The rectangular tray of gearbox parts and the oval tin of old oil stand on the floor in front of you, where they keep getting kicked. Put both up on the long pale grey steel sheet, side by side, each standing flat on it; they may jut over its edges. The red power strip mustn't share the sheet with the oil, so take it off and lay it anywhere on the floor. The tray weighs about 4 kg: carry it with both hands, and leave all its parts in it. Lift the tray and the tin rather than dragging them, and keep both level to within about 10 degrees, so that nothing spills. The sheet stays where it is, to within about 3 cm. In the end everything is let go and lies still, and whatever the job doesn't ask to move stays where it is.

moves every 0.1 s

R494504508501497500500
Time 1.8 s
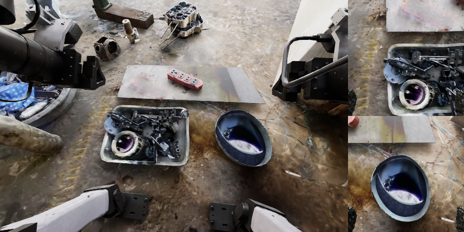C563 R563568298503589545600501491094 L441567311503589546599501490094

R487508516501493500500
R480513526502489500500
R475517533503486500500
R474517537504486500500
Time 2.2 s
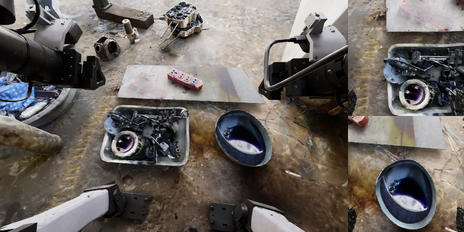C563 R558572304498589545600501501094 L441567311503589546599501490094

R473516539505485500500
R472514540506484500500
R471515541507483500500
R478510530506487501500
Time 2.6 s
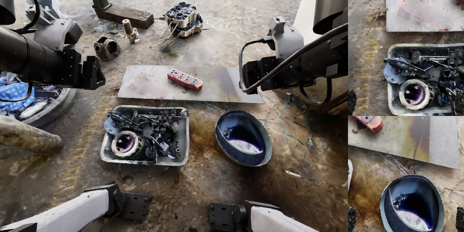C563 R550578314493588547599500515094 L441567311503589546599501490094

R477510530506487501500
R474511532506486501500
R468515537505483501500
R474513529504486501500
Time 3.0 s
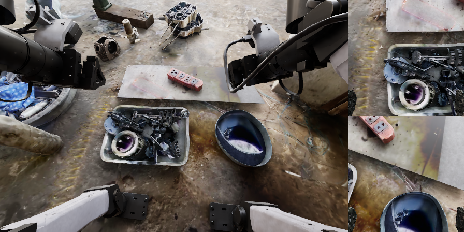C563 R544582323487587548596499527094 L441567311503589546599501490094

R475512529504486501495
R473510531506485501495
R467513536506483502500
R473509529505486502500
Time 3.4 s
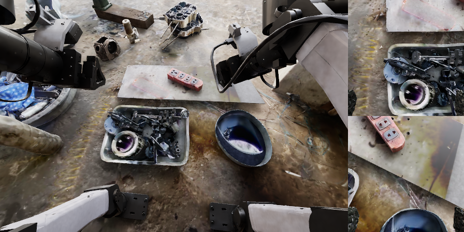C563 R538588330482586547592499538089 L441567311503589546599501490094

R473506530506486502500
R472502533508485502500
R466504540508482502500
R472501532507485502500
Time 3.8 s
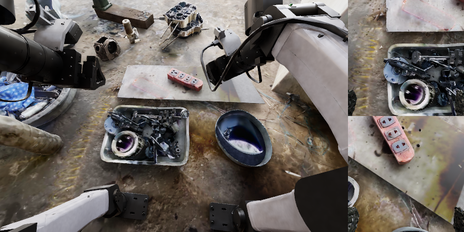C563 R532593339476586546587498549089 L441567311503589546599501490094

R472501531507485502500
R470501532508484502500
R464503539509482502500
R470503530507485503500
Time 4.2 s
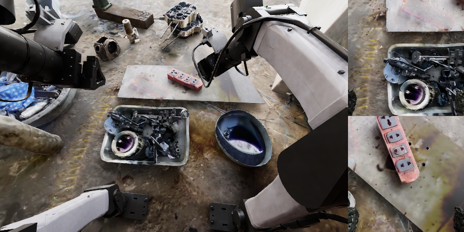C563 R525597347471584545581496559089 L441567311503589546599501490094

R470504529506485503500
R470503530507484503500
R464504537508482502500
R469504526506485502500
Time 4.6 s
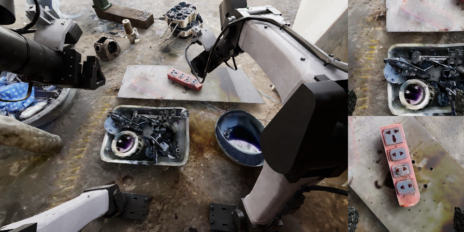C563 R519601356465583544573494568089 L441567311503589546599501490094

R469507526505483502494
R469506527505481503494
R469506528505482503500
R471513517502483502500
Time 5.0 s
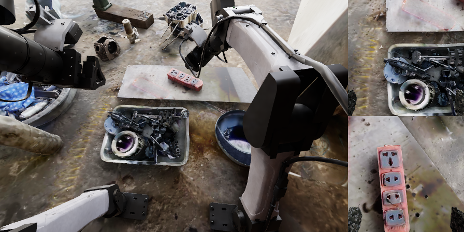C563 R513603367459580545563489577084 L441567311503589546599501490094

R474516507499484502500
R477517505497488502500
R481518503496491502500
R483519500494494502500
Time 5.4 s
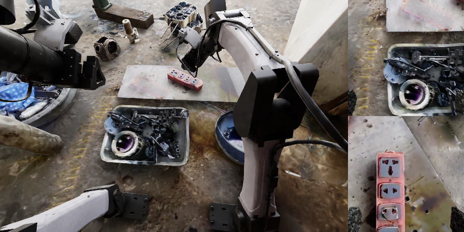C563 R509608371456580542557489581084 L441567311503589546599501490094

R484516497494495502500
R486514496495495502500
R487512494495496502500
R488512494495496502500
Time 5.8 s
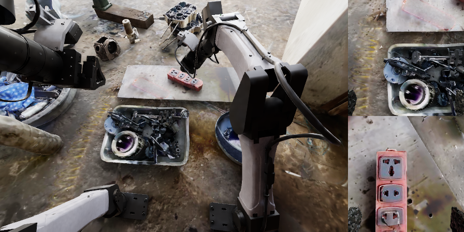C563 R508611372456581539556490582084 L441567311503589546599501490094

R489513495495496502500
R489514495495496502500
R489514495495496502500
R489510494495496502500
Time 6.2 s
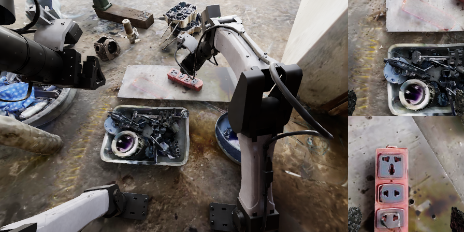C563 R508614372457582537556492582084 L441567311503589546599501490094

R489507494496496502500
R489505494497496502500
R489504494497496502500
R489504494497496502500
R489504494497496502500
R489504494497496502500
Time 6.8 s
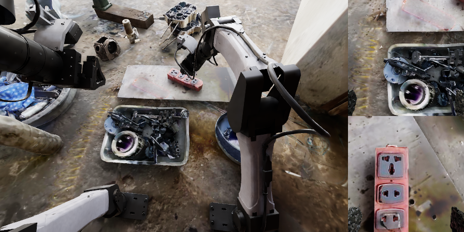C563 R508615372457582537556492583084 L441567311503589546599501490094

R489504494497496503500
R490504494497497502500
R494504495498498502500
R496503497
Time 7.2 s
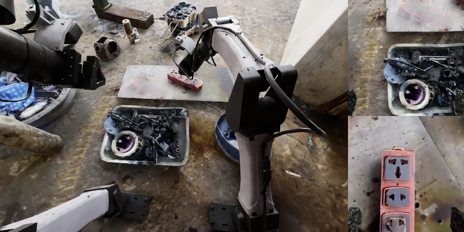C563 R506615371455582535554494584084 L441567311503589546599501490094

R497503498
R498503498
R498503498
R498503498
R498503498
R498503498
R498503498
R499503498
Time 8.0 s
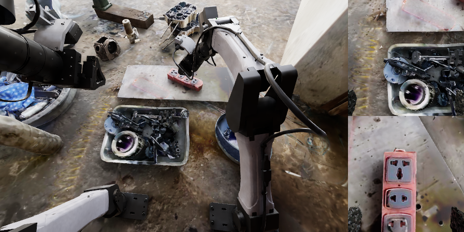C563 R505615371454582535554495584084 L441567311503589546599501490094

R499503499
R500503499
R500503499
R500503499
R500503499
R500503499
R499510499498500499500
R497517498496500499500
R497526498495499499500
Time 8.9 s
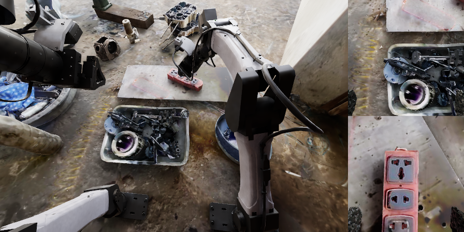C563 R505618371454582533553496585084 L441567311503589546599501490094

R497531497494499499500
R499530497494500499500
R500527497494500499500
R501524497495500499500
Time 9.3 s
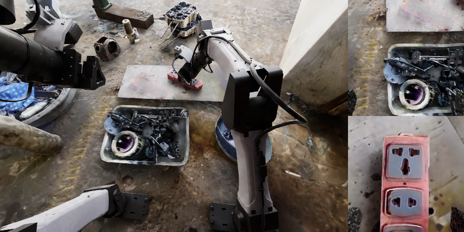C563 R504627370454585527553502585084 L441567311503589546599501490094

R502523498495500499500
R502519498496501500500
R502516498497501500500
R502512499497501500500
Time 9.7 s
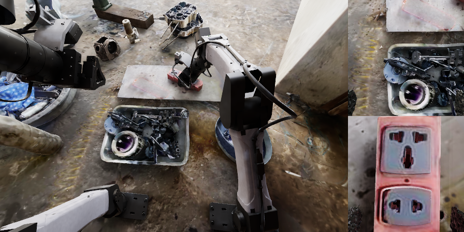C563 R504633369455586523553505585084 L441567311503589546599501490094

R503512499
R503513499497501500500
R504511499
R503510499498501500460
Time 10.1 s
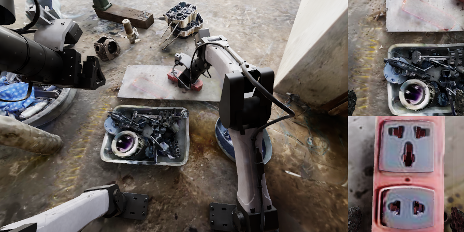C563 R504635369455586522553506585074 L441567311503589546599501490094

R503510499498501500460
R503510498497501500460
R503510497497501499460
R503510497497501499460
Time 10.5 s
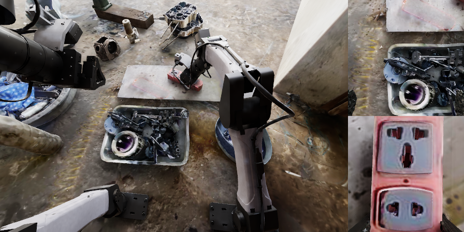C563 R504635369455586523553505585047 L441567311503589546599501490094

R504510497497501499460
R503495500500501500490
R502479502503501500490
R502468503506501501490
R502457505508501501490
R502445505510501502490
R502434506512501502490
R502429506514501502490
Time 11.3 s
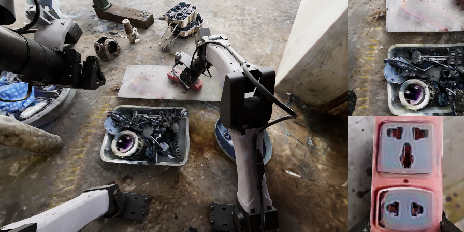C563 R504632369455586523553505585047 L441567311503589546599501490094

R502428507515501502490
R502437507513501502490
R502451505510501502490
R502461504508501501490
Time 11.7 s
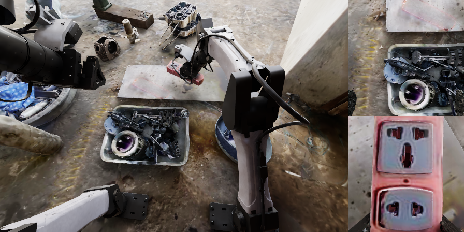C563 R504625370454584528553501585047 L441567311503589546599501490094

R502463504508501501490
R502463504508501501490
R502463505508501501490
R502463505508501501490
R502463505508501501490
R502463505508501501490
R502463505509501501490
R502463505508501501490
R502464505508501501490
R502466505508501501490
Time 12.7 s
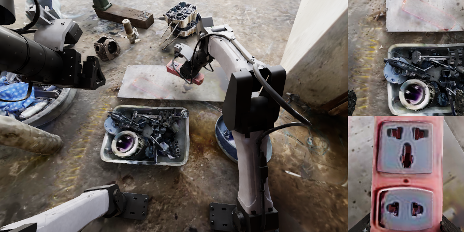C563 R504624369454584528553500585047 L441567311503589546599501490094

R502467505508501501490
R502467505508501501490
R502467505508501501490
R502467505508501501490
R502468505507501501490
R502471504507501501490
R502480504505501501490
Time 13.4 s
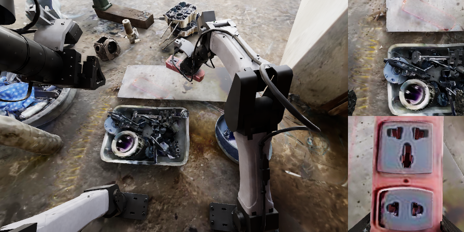C563 R504617370453583532553497585047 L441567311503589546599501490094

R502489503503501500490
R502494503
R502495503
R502495503
R502495503
R511495497502504500490
R520495492502507500490
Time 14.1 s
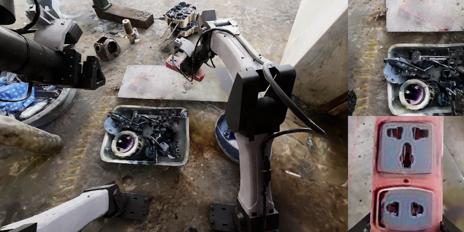C563 R505618368454583531553498585047 L441567311503589546599501490094

R530493485502511500490
R538487488505514501490
R543485493506516501490
R544486494507517500490
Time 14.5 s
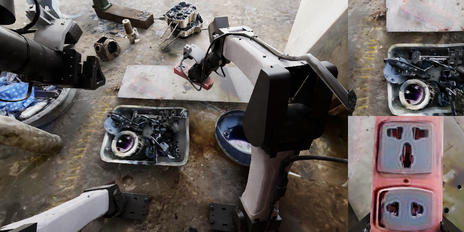C563 R514617358457584533561500579047 L441567311503589546599501490094

R543489494506517500490
R542493489505517500490
R543494489504517500490
R544494489504518499490
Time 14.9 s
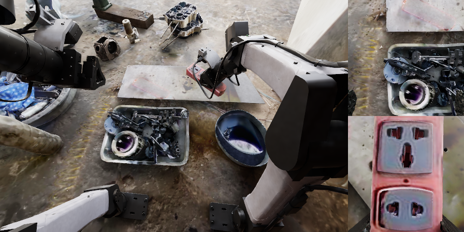C563 R526616351462584539572500570047 L441567311503589546599501490094

R544493489504518499490
R544494487504518499490
R544495486504518499490
R545497486503517499490
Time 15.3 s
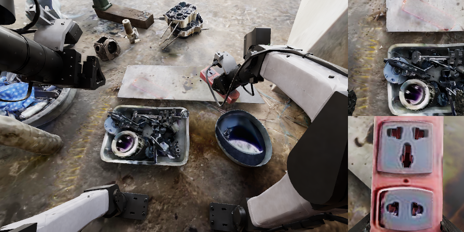C563 R538614343469584545582500558047 L441567311503589546599501490094

R545498486503517499490
R545499485503517499490
R545500484503518499490
R545500484503518499490
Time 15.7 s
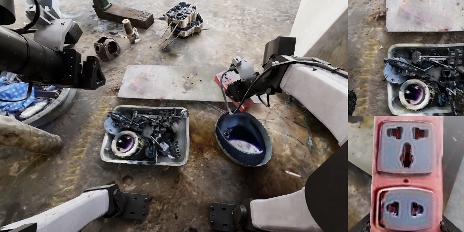C563 R551614334476584549590500544047 L441567311503589546599501490094

R545500484503517499490
R545501484502517498490
R545503483502517498490
R545503482501517498490
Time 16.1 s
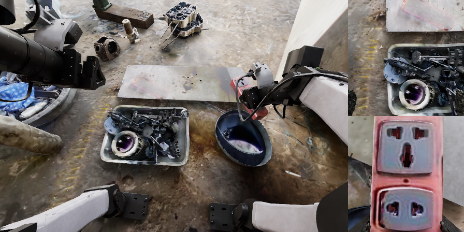C563 R563615327484584552595500530047 L441567311503589546599501490094

R545504480501517498490
R545504480501517498490
R545506479501517498490
R545506480501517498490
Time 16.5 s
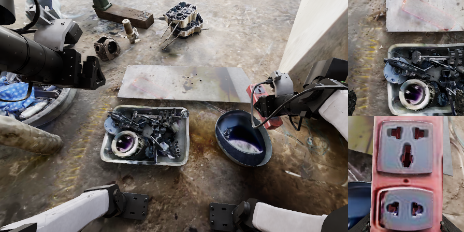C563 R575616318492585553599500515047 L441567311503589546599501490094

R545506480501517498490
R545506479501517498490
R545506479501517498490
R545508478501518498490
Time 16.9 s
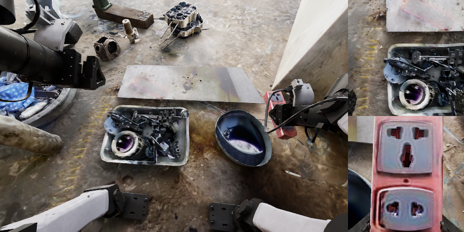C563 R588618310500585553600501498047 L441567311503589546599501490094

R545510478500520498490
R534508485500516498490
R529513488501511497490
R527519490501507497490
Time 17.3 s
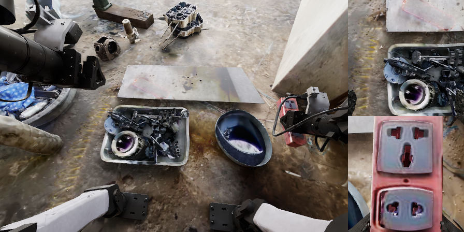C563 R596621304507585552599500485047 L441567311503589546599501490094

R525530490501505498490
R523536494501503498490
R515531500
R512532502
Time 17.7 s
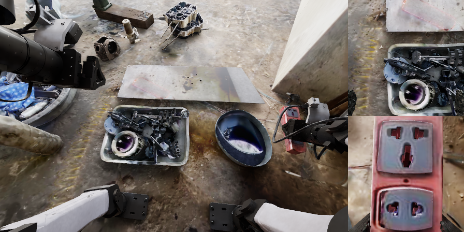C563 R600628301510586551598500481047 L441567311503589546599501490094

R511527503
R512529502
R509524501
R507522502
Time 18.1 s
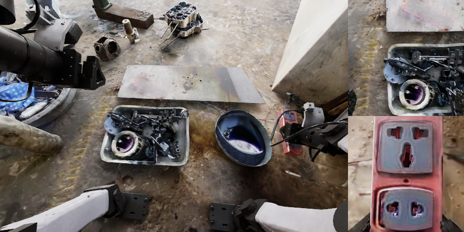C563 R602634301511585551598499481047 L441567311503589546599501490094

R507519503
R506521502
R505520501
R504519500
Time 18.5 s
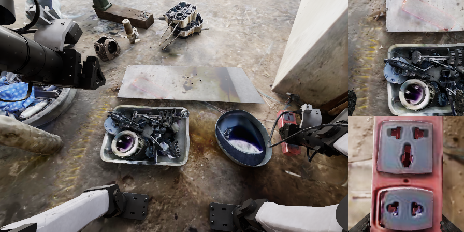C563 R602636301511585552598498481047 L441567311503589546599501490094

R504518501
R504520500
R503521500
R503518499
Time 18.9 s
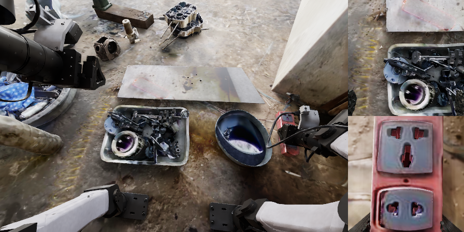C563 R603639301511585552598498481047 L441567311503589546599501490094

R503515500
R504512500
R503512500
R502513499
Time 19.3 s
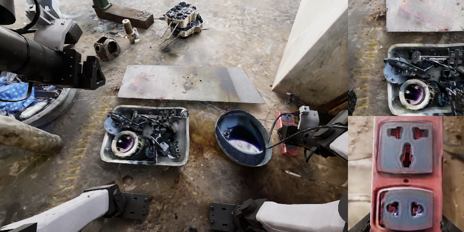C563 R603639301512584552598498481047 L441567311503589546599501490094

R502513499
R502513499
R502513499
R502513499
R502513499
R502513499
R502513499
R501512498
R502511498
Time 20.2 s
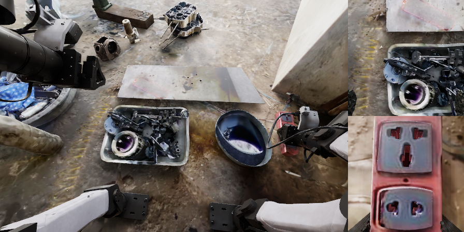C563 R603639302511584553598499482047 L441567311503589546599501490094

R502510498
R502510498
R502510498
R502506498498500500530
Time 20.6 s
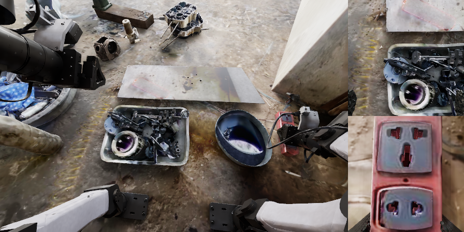C563 R603639302510584553598499482047 L441567311503589546599501490094

R502502498498500500530
R502498498498500500526
R501494497
R501484497
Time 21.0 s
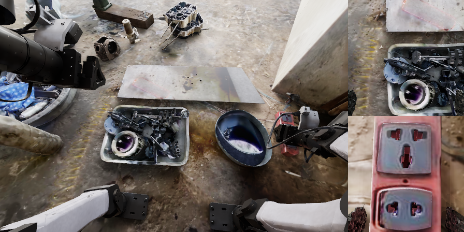C563 R603639302511584554598499482075 L441567311503589546599501490094

R501473497
R501457497
R500447497
R490449492497500501500
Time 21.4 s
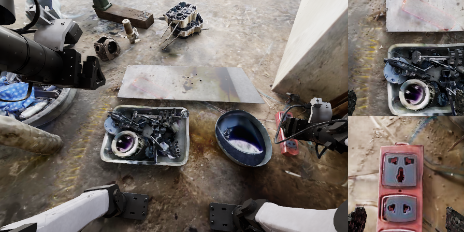C563 R605626304513582556598497482075 L441567311503589546599501490094

R478456487495499502500
R462473482491493502494
R454484480488487501494
R460493484489487500500
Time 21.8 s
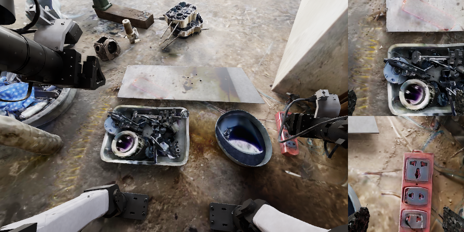C563 R597616302509583556599496490070 L441567311503589546599501490094

R460498482488487498494
R458500479488487497494
R452502478488486497500
R450505474487486497494
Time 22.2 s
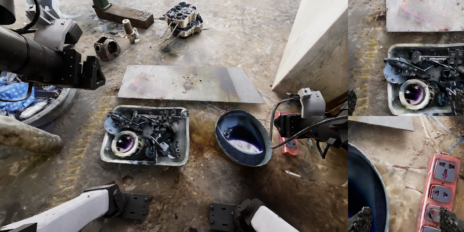C563 R585613300505584554599491505063 L441567311503589546599501490094

R450507473486486497494
R452508473486487497500
R453507472486487496494
R454507471486487496494
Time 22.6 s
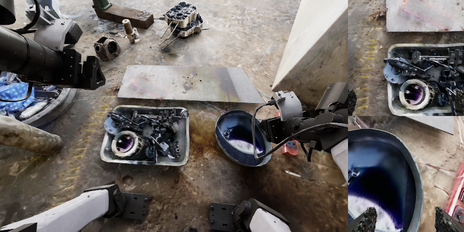C563 R570612298500587550597487523055 L441567311503589546599501490094

R456507470486487496500
R457508470485487495495
R458509469485487494495
R465509471485490494500
